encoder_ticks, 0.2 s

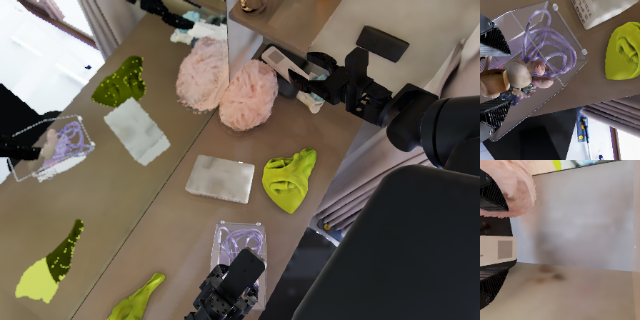R joints 45 -22 -20 -103 -34 -11 -1, 318 -513 136, 91 -25 -32, -27 -96 1, 69. L joints -23 47 -76 -149 -28 77 -60, 174 54 130, -6 -35 -94, -99 14 1, 54. Camera 174 42 909, 17 -28 -94, -86 -52 0
2555,1793,1823,875,1656,1927,2038,69,1789,2588,1185,358,1735,2928,1366,54

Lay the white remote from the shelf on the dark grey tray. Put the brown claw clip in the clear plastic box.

2555,1793,1823,875,1656,1927,2038,70,2023,2716,1540,317,1950,2677,1425,54
